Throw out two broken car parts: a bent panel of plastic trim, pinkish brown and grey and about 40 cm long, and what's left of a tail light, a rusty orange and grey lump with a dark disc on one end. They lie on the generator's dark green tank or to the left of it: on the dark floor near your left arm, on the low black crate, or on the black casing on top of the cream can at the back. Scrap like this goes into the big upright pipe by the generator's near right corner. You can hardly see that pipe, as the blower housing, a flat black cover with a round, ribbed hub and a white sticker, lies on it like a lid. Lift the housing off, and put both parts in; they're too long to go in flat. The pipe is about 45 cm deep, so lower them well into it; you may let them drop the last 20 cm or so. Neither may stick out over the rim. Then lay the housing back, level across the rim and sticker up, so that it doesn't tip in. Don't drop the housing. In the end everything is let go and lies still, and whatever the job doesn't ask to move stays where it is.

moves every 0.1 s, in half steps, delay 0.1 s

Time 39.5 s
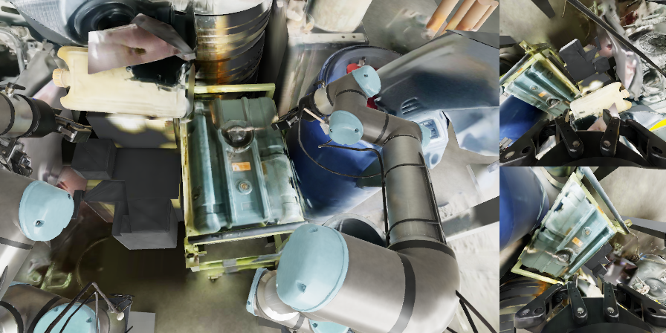C561 R548685387448584516441479422048 L417649349509583555410483540074

R329354614499486520500
R325360613497488521500
R320364611494488522500
R315372612493490523500
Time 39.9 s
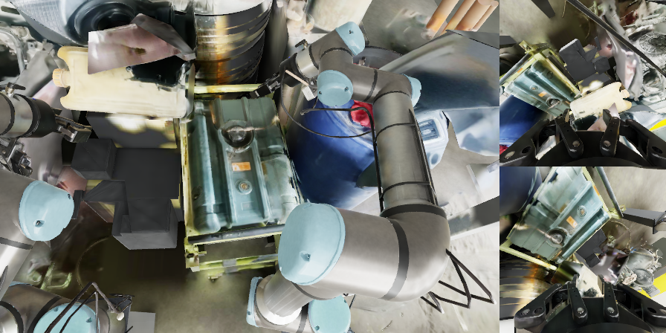C561 R525664403440579512449473418048 L417649349509583555410483540074

R312378612492490525500
R306386612490492526500
R304394613486494528500
R309410606485496529500
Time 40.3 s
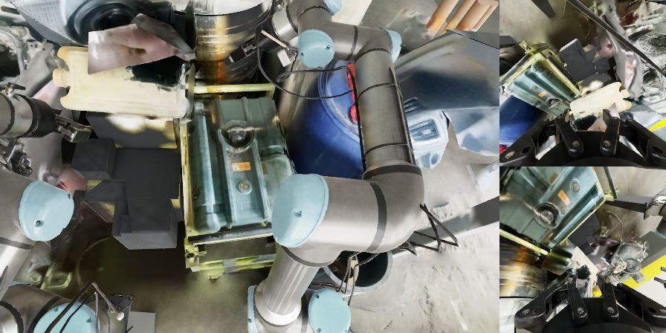C561 R503649417432573507455466417048 L417649349509583555410483540074

R314424600483498528500
R343446583485500524500
R370462567486500519500
R412478543488500514500
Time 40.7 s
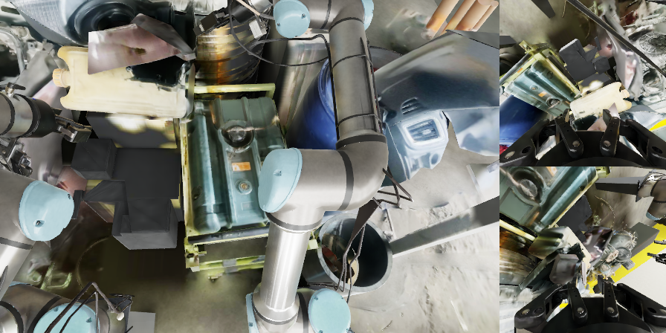C561 R481639429424565502460456419048 L417649349509583555410483540074

R445490526492500509500
R471496515495500506500
R485500508
R493502505
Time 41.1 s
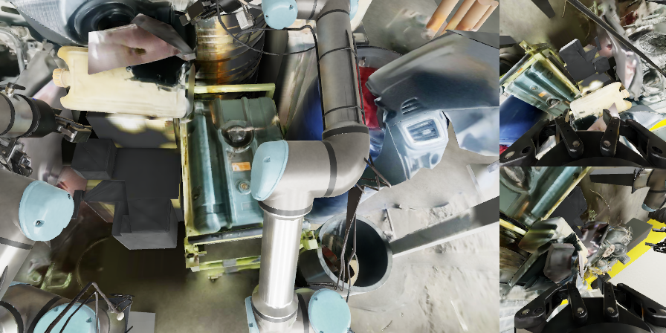C561 R473637433421561500462452421048 L417649349509583555410483540074

R496504502
R496504502
R497504500
R499504502
R499504502
R499504502
R499504502
R499504502
R499504502
hold
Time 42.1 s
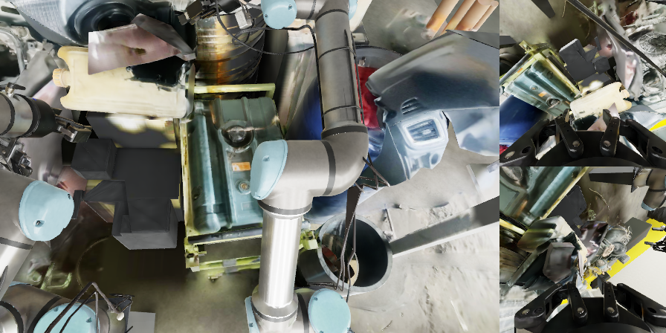C561 R473637433421561500463451421048 L417649349509583555410483540074

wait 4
R496506510503496500500
R491512519506492500500
R479524530508488499500
R468536536510486498500
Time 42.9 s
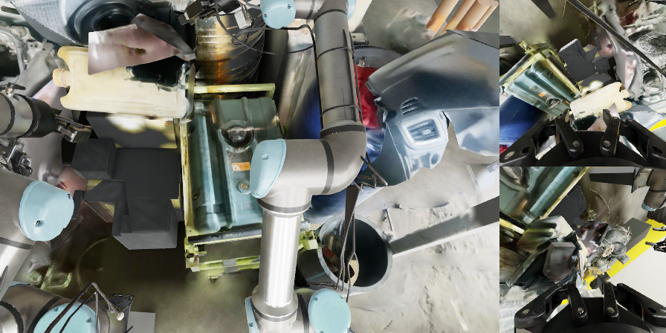C561 R472637435421561499464451420048 L417649349509583555410483540074

R455544530507488498500
R445550521506492500500
R438554510
R432556505
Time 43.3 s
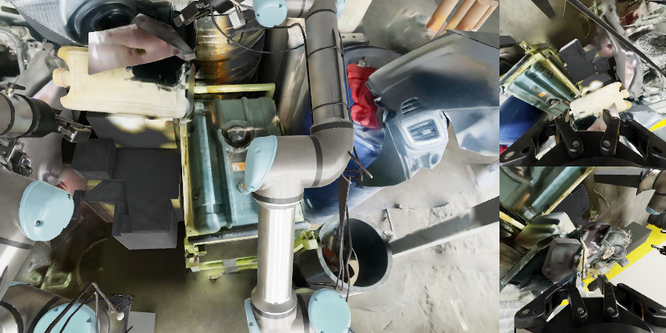C561 R467642438421561497467454417048 L417649349509583555410483540074

R431558500
R429560499
R430558498
R429558496
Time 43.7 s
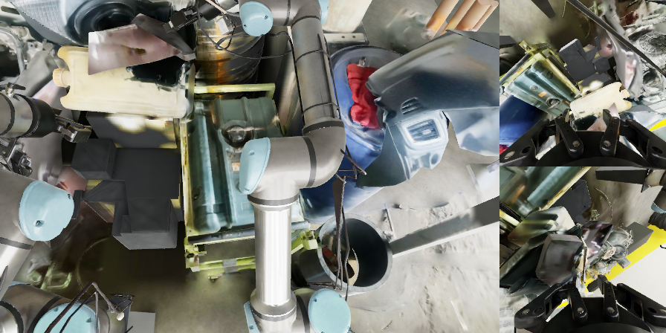C561 R459649438421561497468455417048 L417649349509583555410483540074

R429558496
R428560498
R433556497
R438552499
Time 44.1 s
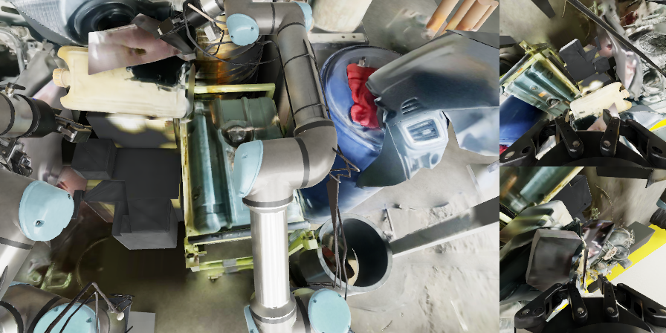C561 R450655438421561497468455417048 L417649349509583555410483540074

R456538499501500498460
R472526499501500498460
R484516500498500499460
R492510501
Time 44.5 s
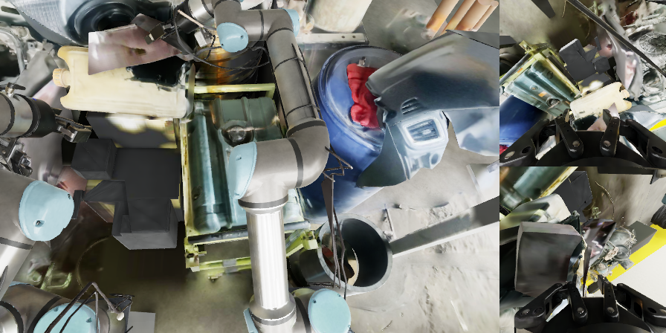C561 R444660438421561497468455417043 L417649349509583555410483540074

R497506500498500499462
R499502502500500500476
R500500500500500500490
R500500500500500500490
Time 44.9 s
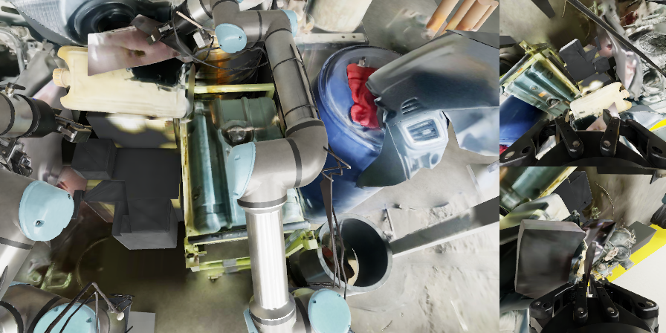C561 R443661438421561497468454417011 L417649349509583555410483540074

R500500500500500500490
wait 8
R504482493
R506462484
R513420466
R522376447503500500490
R551338433508502499490
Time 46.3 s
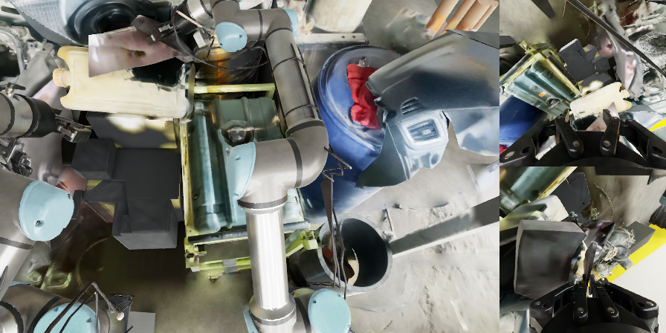C561 R444659436421562496468454418011 L417649349509583555410483540074

R578316422511504496490
R613318416515506495490
R641324411518506492490
R662340403519508487490
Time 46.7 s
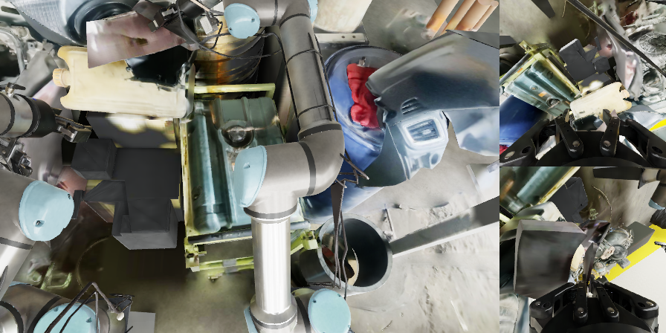C561 R452639428422563499466457416011 L417649349509583555410483540074

R676354396519508485490
R685374385519510482490
R692390378517510480490
R695412368515512476490
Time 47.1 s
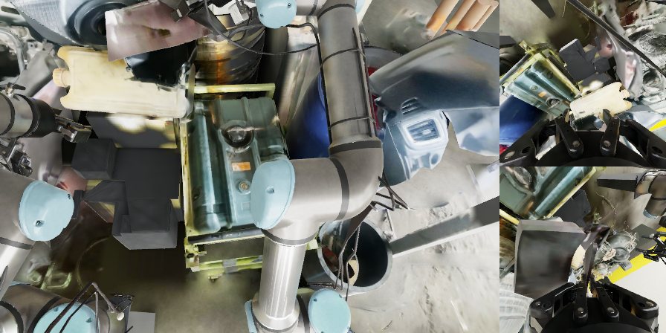C561 R472622416426567507461465415011 L417649349509583555410483540074

R698428362514512475490
R699452355511512472490
R698470349509512471490
R698492343506512468490
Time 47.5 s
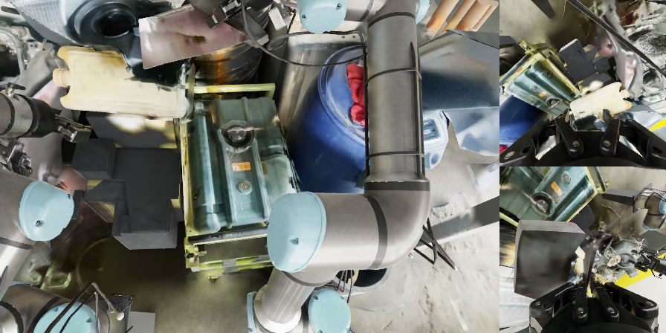C561 R496613401434574514454474415011 L417649349509583555410483540074

R695508341503512466490
R692528338499512465490
R689542338495512464490
R685558337490510462490
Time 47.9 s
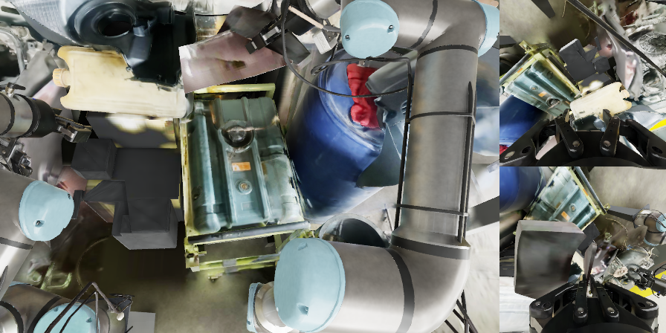C561 R520613382445582518446482417011 L417649349509583555410483540074

R682568337488510463490
R678580339483508464490
R675588339481508464490
R671598341476506463490
